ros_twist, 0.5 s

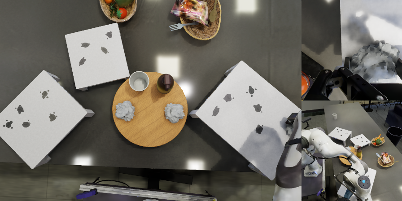R 428 -483 157, 2 -2 -100, 60 80 0, 76. Camera 425 20 899, 8 2 -100, 8 -100 -1

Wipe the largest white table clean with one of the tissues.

twist: {linear: {x: 0.065, y: 0.057, z: 0.000}, angular: {x: 0.00, y: -0.01, z: 0.00}}
gripper: {position: 0.036}
